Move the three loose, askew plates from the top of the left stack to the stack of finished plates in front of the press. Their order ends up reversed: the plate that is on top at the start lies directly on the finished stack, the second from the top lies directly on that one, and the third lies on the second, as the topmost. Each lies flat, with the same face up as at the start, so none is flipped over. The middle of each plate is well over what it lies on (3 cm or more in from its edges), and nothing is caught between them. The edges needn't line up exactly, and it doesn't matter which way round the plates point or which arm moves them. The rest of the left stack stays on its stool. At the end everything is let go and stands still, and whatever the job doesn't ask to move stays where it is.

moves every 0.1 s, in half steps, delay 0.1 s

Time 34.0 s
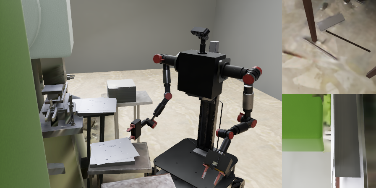C520 R475738667450500413500600500070e558688748 L599741542450568446427501568070e688692631 E480540

R496500491500500500468
R492502485500500500468
R490500484500500500478
R491500486500500500490
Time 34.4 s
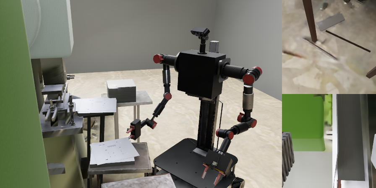C520 R474738664451499413500600499042e557688747 L599741542450568446427501568070e688692631 E480540

R491500486
R492500489
R495500493
R496500491500500500490
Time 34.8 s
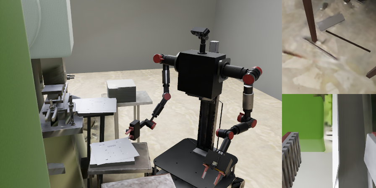C520 R472738662451499413500600499037e555688745 L599741542450568446427501568070e688692631 E480540

R496500491500500500490
R495500493500500500495
R495500493
R496500491
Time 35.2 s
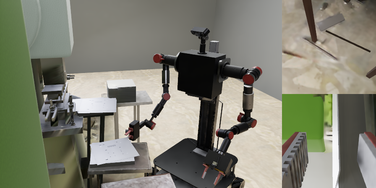C520 R471738660451499413500600499030e554688744 L599741542450568446427501568070e688692631 E480540

R496500491
R495500493
R495500493
R495500493
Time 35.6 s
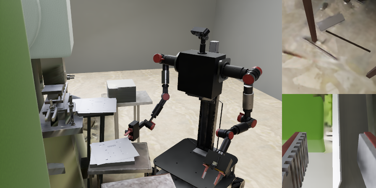C520 R471738659451499413500600499030e552688743 L599741542450568446427501568070e688692631 E480540

R495500493
R497500494
R497500494
R497500496502500501470
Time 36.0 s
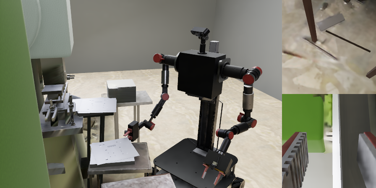C520 R470738657451499413500600499030e551688743 L599741542450568446427501568070e688692631 E480540

R498500499502500501470
R500502500500500500480
R500500500500500500492
hold
